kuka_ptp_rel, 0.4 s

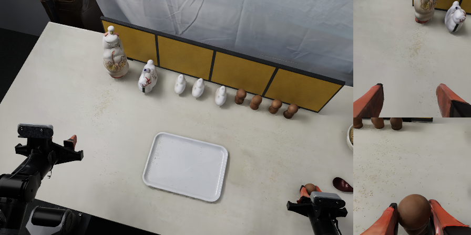R joints -51 108 -17 -64 -57 6, 289 -391 54, 85 14 -51, 16 -99 -1, 36. L joints 7 35 -31 0 44 0, 199 330 228, 74 14 -66, 17 -99 -2, 57. Camera -8 -48 985, 42 11 -90, 26 -97 0

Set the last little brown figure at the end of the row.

R: PTP_REL {A1 6.32, A2 -7.76, A3 -12.01, A4 -8.95, A5 10.03, A6 23.09}
R: GRIP(30.4)
L: GRIP(57.5)
